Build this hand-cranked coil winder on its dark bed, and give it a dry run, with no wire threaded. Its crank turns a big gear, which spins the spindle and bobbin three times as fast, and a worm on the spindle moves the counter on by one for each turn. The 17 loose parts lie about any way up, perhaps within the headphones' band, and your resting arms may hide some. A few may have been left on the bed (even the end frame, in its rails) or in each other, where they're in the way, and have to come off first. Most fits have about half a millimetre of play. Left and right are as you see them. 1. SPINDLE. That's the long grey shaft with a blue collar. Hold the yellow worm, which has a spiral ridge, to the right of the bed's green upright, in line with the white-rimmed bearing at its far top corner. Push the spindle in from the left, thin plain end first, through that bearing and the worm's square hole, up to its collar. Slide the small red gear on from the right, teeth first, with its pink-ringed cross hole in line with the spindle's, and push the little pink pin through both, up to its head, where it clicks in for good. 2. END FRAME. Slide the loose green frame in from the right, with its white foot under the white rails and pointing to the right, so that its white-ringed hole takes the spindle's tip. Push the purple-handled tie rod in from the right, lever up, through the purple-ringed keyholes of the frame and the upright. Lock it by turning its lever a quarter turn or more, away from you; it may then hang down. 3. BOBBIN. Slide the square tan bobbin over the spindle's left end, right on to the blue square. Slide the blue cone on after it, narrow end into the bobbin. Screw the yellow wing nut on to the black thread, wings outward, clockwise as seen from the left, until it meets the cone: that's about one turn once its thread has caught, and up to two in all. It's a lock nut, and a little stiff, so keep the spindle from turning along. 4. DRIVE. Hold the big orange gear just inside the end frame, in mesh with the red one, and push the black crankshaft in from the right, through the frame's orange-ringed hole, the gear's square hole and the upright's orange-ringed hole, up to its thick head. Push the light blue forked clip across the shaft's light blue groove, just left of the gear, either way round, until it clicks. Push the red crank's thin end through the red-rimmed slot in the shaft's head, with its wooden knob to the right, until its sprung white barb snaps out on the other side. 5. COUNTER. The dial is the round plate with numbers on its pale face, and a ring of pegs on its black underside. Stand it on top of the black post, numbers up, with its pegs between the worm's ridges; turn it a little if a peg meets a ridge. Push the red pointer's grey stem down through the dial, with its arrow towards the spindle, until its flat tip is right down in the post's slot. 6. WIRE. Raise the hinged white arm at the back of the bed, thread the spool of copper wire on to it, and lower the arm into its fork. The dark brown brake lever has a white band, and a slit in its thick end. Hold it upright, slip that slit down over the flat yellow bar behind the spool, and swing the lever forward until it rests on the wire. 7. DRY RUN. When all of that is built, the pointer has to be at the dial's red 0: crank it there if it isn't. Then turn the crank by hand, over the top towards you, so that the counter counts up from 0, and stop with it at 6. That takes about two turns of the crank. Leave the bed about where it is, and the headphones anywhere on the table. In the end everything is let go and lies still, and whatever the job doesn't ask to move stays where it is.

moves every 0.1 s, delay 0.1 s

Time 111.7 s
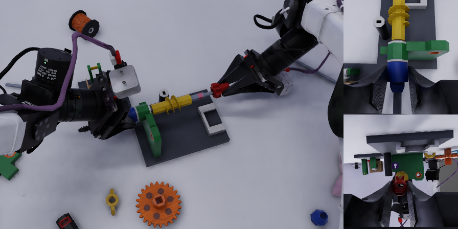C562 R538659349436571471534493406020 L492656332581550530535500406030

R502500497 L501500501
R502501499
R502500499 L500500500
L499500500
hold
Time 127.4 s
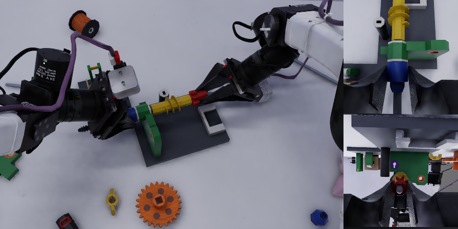C562 R526659344433571479534503406020 L492656332582549530534500406030

R488498494499499503490 L501500499
R487497493499498504490 L502500499
R486496492498498505490 L502500499
R484494490498498506490 L502500500
R482493489497497506490
R479492487497497507490 L502500501
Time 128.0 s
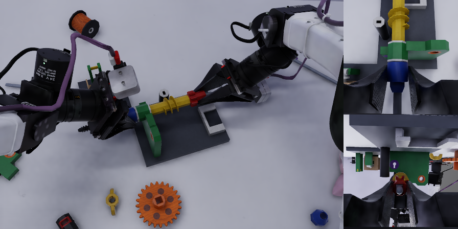C562 R525659344433571479533503406020 L492656332582549530534500406030

R500500500500500500490 L503500501
R500500500 L503500501
L504500502
L505500502
R498499499500500500514 L505500502
R498500499500500500513 L505500502
R498500499500500500512 L506500503
L506500503
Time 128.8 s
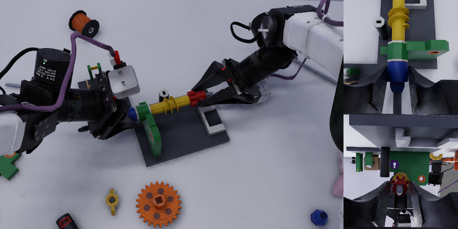C562 R525659344433571479533503406031 L492656332582549530534500406030

L507500503
L506500503
L505500503
L504500502
L503500502
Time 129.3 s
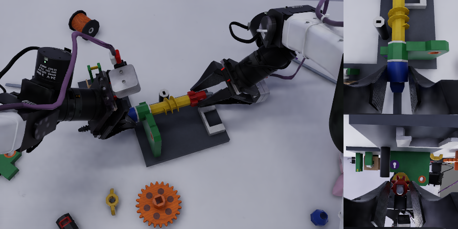C562 R524659344433571479533504406032 L492656332582550529534499406030

L503500502
L502500501
L501500501
hold
R511489503
R521478506
R520478506
R531480506505497499500
R541487505510494497500
R540491503511493496500
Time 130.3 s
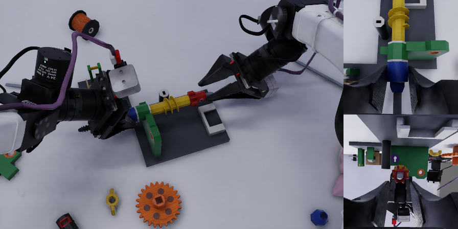C562 R529655345433571479534505406032 L492656332582550529534499406030

R546494504516490494500
R548497503518488493500
R541498501517488493500
R545502500517488492500 L501500501506499502490
R548504497517487490500 L501500501511499504490
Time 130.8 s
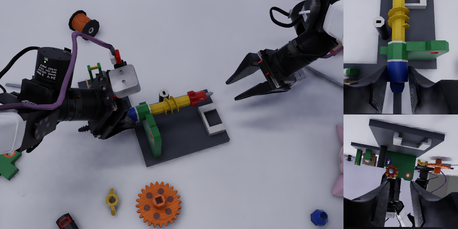C562 R544653346438578486542518411032 L492656332582550529534499406030

R544506495514488491500 L501500501514499505490
R548509494514487490500 L500500501518499507490
R549510494514486489500 L500500502521500508490
R546511494513486489500 L500501502520500508490
R549509493513485488500 L500501502521500508490
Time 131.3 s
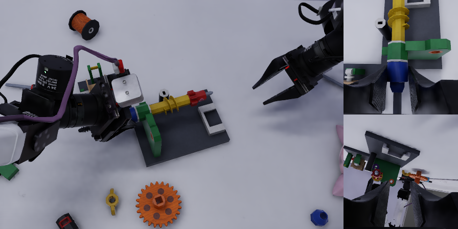C562 R558654344447585493555527421032 L492656332579549536535513407030

R551509493513484488500 L500500501522500508490
R550508492512485488500 L500501501521500508490
R552508491511484487500 L500501502521500508490
R554509489511484487500 L500501502521500508490
R552508489510484487500 L500501501520500508490
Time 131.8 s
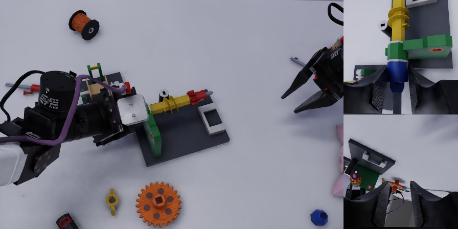C562 R574655340458591497569530433032 L492656332576546546533534412030

R553508487509483486500 L500501501521499509490
R554506486508483486500 L499501501521499509490
R553506486507483486500 L499501501520499509490
R554505484506482485500 L499501501519500508490
R555505482505482485500 L499501501519500508490
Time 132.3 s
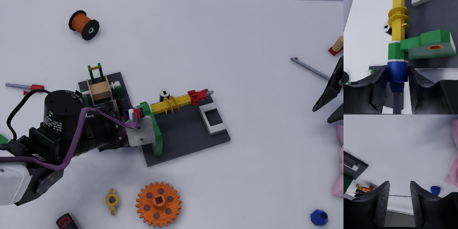C562 R590656335470595500582526448032 L492656332572541556530555422030

R554505481504482485500 L499501501518500508490
R555504479503482485500 L499501501514500506490
R555503478502482485500 L499501501509500504490
R554502478501481485500 L499501501506501503490
R541502485501485488500 L499501501504501503490
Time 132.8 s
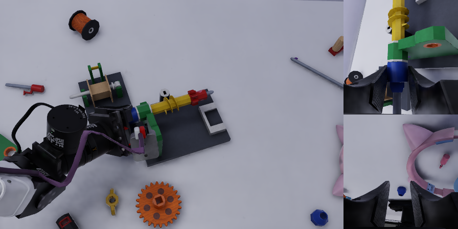C562 R607656327484599501592515465032 L492656332570536561526567431030

R538505486500486489500 L499502500504500502490
R534508486499488490500 L499502500503500502490
R534510485498489490500 L499501500503500502490
R532508487499491491500 L499502500503500502490
R525510493499493493500 L499502500503500502490
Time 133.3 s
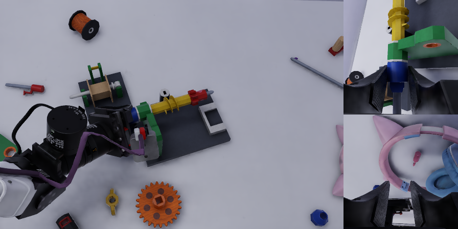C562 R617657321493600499597507478032 L492656332570535562526568431030

R518512497500495494500 L499502500503500502490
R514513499500496496500 L499502500503500502490
R512514500500498496500 L499502500503501502490
R511513501500498497500 L499502500503501502490
R511513501500499497500 L499501500503501502490
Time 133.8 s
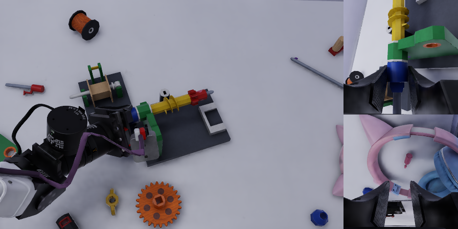C562 R619660320496600500598504482032 L492656332570535562526568431030

R511514500499499497500 L499502500503500502490
R510512500 L499502500502500502490
R510510499 L499502500502500502490
R510509499 L499502500502500502490
R509508498 L499501500503501502490
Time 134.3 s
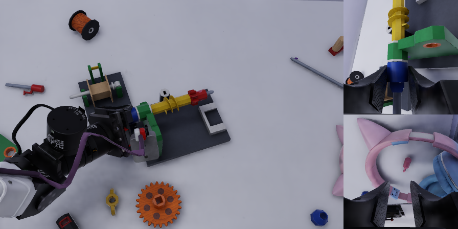C562 R620662320497600501598503483032 L492656332570535562526568431030

R509508498 L499502500503501502490
R509508498 L499502500503501502490
R508508498 L499502500502501502490
R506507498 L499502500502500502490
R503507498 L499501500502500502490
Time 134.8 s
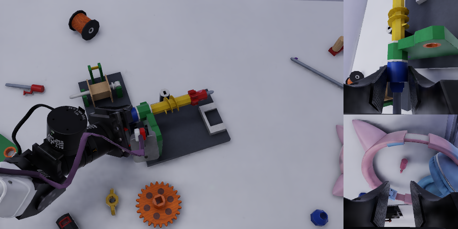C562 R621663320499600501599501483032 L492656332570535562526568432030

R501504499 L499502500502501502490
L499502500502501502490
L499502500503501502490
L499501500502501502490
R500509500 L499502500502500502490
R500517499500499501500 L499502500502500502490
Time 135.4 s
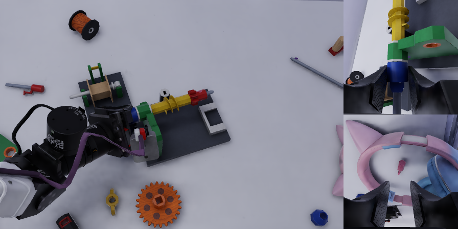C562 R622664320499600499599501483032 L492656332570535562526568432030

R500518499 L499502500502501502490
R501519500 L499502500502501502490
R502515502502499500500 L499501500503501502490
R502514503 L499502500502501502490
R502513502 L499502500502500502490
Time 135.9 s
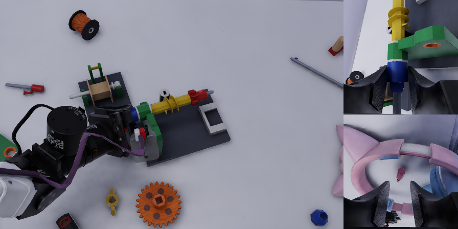C562 R622670319498600498599501484032 L492656332570535562526568432030

R502509503 L499501500502500502490
R501508502 L499502500502501502490
R500508502 L499502500502501502490
R500509501 L499502500503501502490
R500510501500499500500 L499502500502500502490
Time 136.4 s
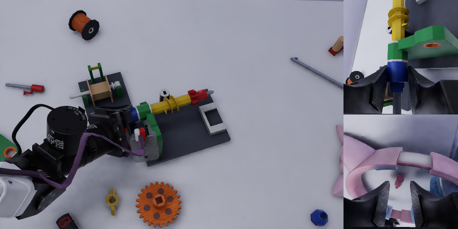C562 R623674319499600499599501485032 L492656332570535562526568432030

R500508501 L499502500502500502490
R500504501 L499502500502501502490
R499502501 L499502500502501502490
L499501500503501502490
L499502500502501502490
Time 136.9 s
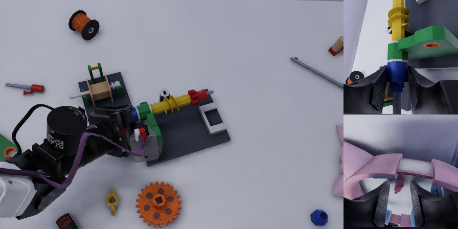C562 R623676319499600499599501485032 L492656332570535562526568432030

L499501500502500502490
L499502500502500502490
L499502500502501502490
L499501500502501502490
R499500500500500500468 L499502500502501502490
R499500500500500500468 L499502500502500502490
R500500500500500500480 L499502500502501502490
R500499500500500500490 L499502500502501502490
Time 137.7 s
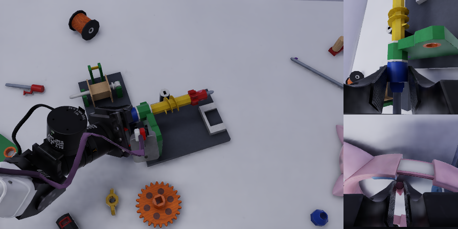C562 R623676319499600499599501485011 L492656332570535562526568432030

R500499500500500500490 L499502500502501502490
R500499501500500500490 L499502500502501502490
L499502500502500502490
L499502500502500502490
L499502500502500502490
L499502500502501502490
L499501500503501502490
L499501500503501502490
L499502500502501502490
L499502500502500502490
R500484500 L499502500502500502490
R500469500 L499502500502501502490
R501451502 L499502500502501502490
R500437503 L499502500502501502490
R493443515505498500490 L499502500502500502490
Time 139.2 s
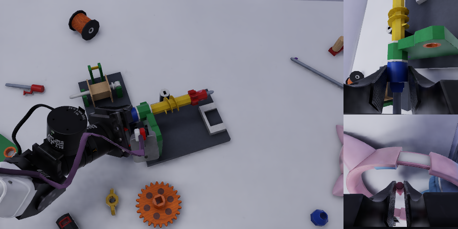C562 R623671320498600498599501485011 L492656332570535562526568432030

R485456525507496501490 L499502500502501502490
R479472530507495502490 L499502500502501502490
R471483535507493504490 L499502500502501502490
R469490539508493506490 L499502500502501502490
R469495542508494507490 L499502500502501502490
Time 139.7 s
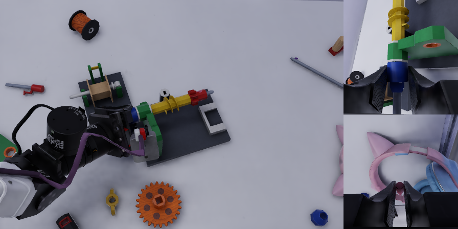C562 R620657329500600505600501492011 L492656332570535562526568432030

R476497532506496506490 L499502500502500502490
R474496532507497506490 L499502500502501502490
R471495533508496506490 L499502500502500502490
R466493539509495506490 L499502500502501502490
R471495533508496506490 L499501500502501502490
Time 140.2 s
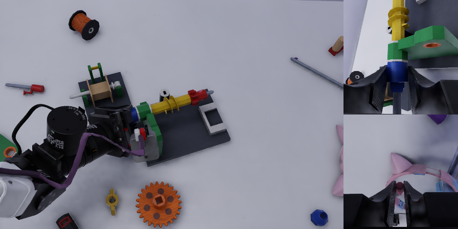C562 R612657341495599510600505500011 L492656332570535562526568432030

R469495533508496506490 L499502500502501502490
R468495533508496507490 L499502500502500502490
R464493539510495507490 L499502500502500502490
R468494533509495506490 L499502500502501502490
R464494531509495507490 L499502500502501502490
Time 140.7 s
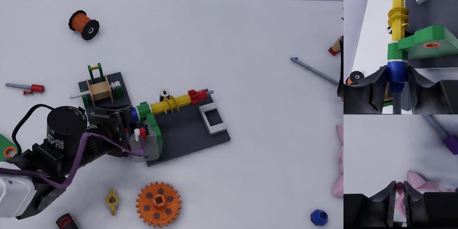C562 R602657351489598515599509507011 L492656332570535562526568432030

R463493530509495507490 L499501500502501502490
R458492535510494508490 L499502500502501502490
R464492530509495507490 L499501500502501502490
R461492527509494508490 L499502500502501502490
R459492524509494509490 L499502500502500502490
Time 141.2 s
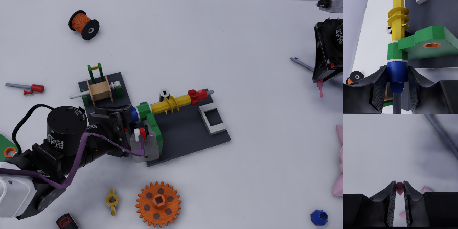C562 R590656359483597520598514516011 L492656332570535562526568432030

R453490526510493509490 L499502500502501502490
R460491524509494508490 L499501500502500502490
R456490521509494509490 L499502500502501502490
R455489518509494510490 L499502500502501502490
R450488518510493510490 L499502500502501502490
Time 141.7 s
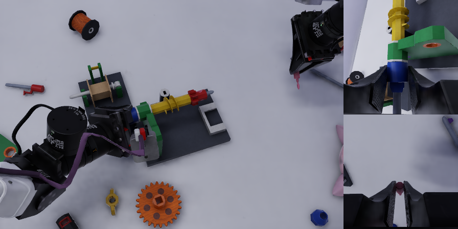C562 R577656363476594523595518524011 L492656332570535562526568432030

R457489516509494509490 L499502500502501502490
R454488512509493510490 L499502500502501502490
R453486509509493510490 L499502500502500502490
R449485506509492511490 L499502500502500502490
R456486504507493510490 L499502500502501502490
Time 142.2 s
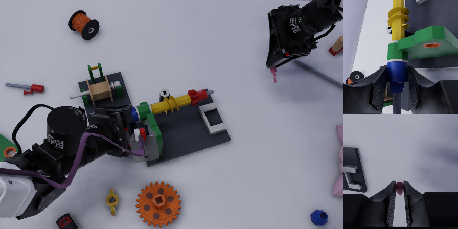C562 R563655366468591526592522533011 L492656332570535562526568432030

R454484500507492511490 L499502500502501502490
R454480498508492511490 L499501500502501502490
R455480497508492511490 L499502500502501502490
R450476494509491512490 L499502500502501502490
R447471493510490513490 L499502500502501502490
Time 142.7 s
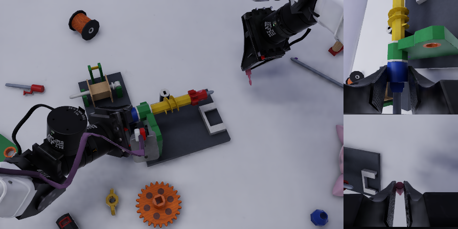C562 R549656365460589524586528542011 L492656332570535562526568432030

R451470493510491513490 L499502500502500502490
R454470494510492513490 L499501500502501502490
R458472493509492512490 L499502500502500502490
R461473492508493512490 L499502500502501502490
R470475495507495510490 L499502500502501502490
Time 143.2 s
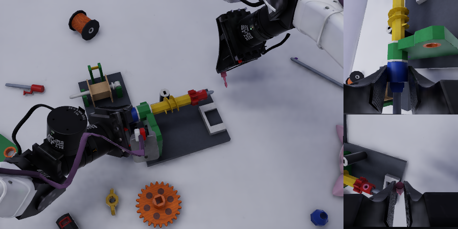C562 R535653361451584523580532551011 L492656332570535562526568432030

R471475495507495510490 L499502500502501502490
R473475495507495510490 L499502500502501502490
R473475494507495510490 L499502500502500502490
R476476494506495509490 L499501500502500502490
R478475495506495509490 L499502500502501502490
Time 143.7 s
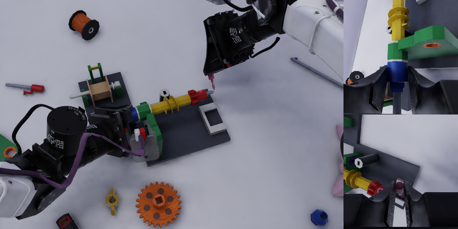C562 R528652359447582522576535555011 L492656332570535562526568432030

R480476496506496509490 L499502500502501502490
R481476496506496509490 L499502500502501502490
R480476495506496508490 L499501500502501502490
R479475495506495508490 L499502500502501502490
R479476495506496508490 L499502500502501502490
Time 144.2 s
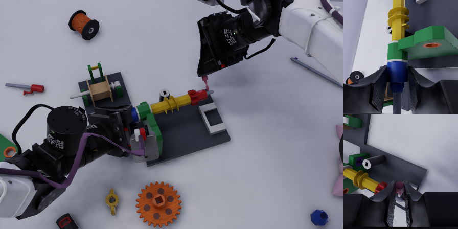C562 R525651357444580521573536558011 L492656332570535562526568432030

R483476496506496508490 L499502500502500502490
R486477498506497508490 L499502500502500502490
R488477498505497507490 L499502500502501502490
R488478498505497507490 L499502500502501502490
R488478498505498507490 L499502500502501502490
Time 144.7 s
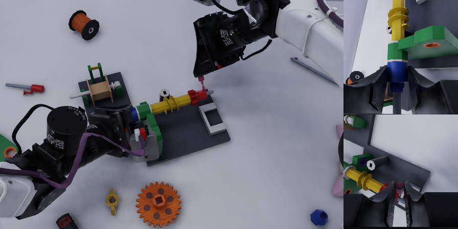C562 R523651357443580521572536559011 L492656332570535562526568432030

R488478498505498507490 L499501500502501502490
R488479498505498507490 L499502500502501502490
R490484497503498506490 L499502500502501502490
R493493498501498503490 L499502500502501502490
R499503501 L499502500502501502490
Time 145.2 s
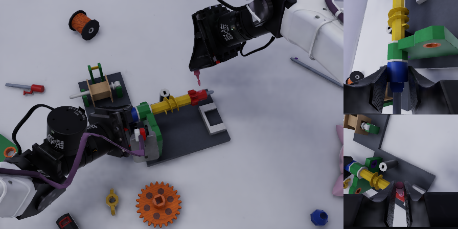C562 R520644356437574524568538563011 L492656332570535562526568432030

R504508502 L499502500502500502490
R504508503 L499502500502500502490
R504508502 L499502500502501502490
R504508502 L499502500502501502490
R504507502 L499502500502501502490
R503507502 L499501500502501502490
R502507502 L499502500502500502490
R502505501 L499501500502501502490
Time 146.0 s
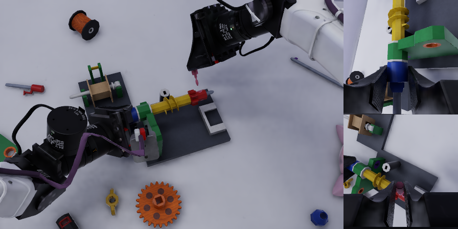C562 R519644356436574523567539563011 L492656332570535562526568432030

R502502501 L499502500502501502490
R502499501 L499502500502501502490
R501498501 L499502500502501502490
R501498501 L499501500502500502490
R501498500 L499502500502501502490
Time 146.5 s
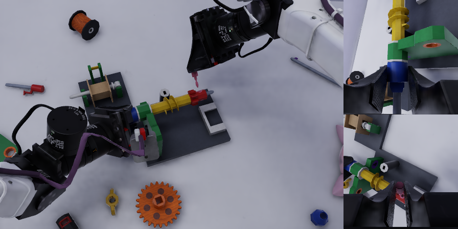C562 R519645356437575522568539562011 L492656332570535562526568432030

R500498500 L499502500502501502490
R500497501 L499502500502501502490
R500497501 L499502500502501502490
R502500500501500502490 L500501501501500502490
R503502501502500503490 L501501501500500501490
R503503501503500503490
R503502500502500503490
R502498500502500503490
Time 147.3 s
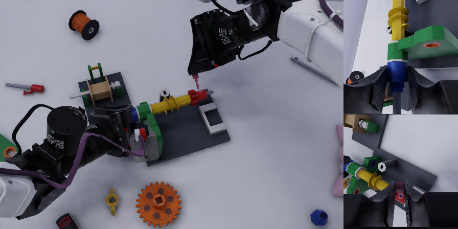C562 R520647355438575522569539562011 L492656332570535562526568432030

R501493502503499503490
R501493501503499503490
R501493501503499503490
R501494500502499503490
R500493499502499503490
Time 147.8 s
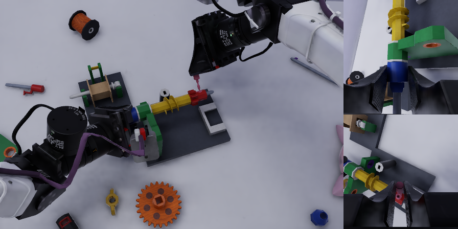C562 R520648356438575523569538562011 L492656332570535562526568432030

R499493499
R498495498
R498497499
hold
R500503499
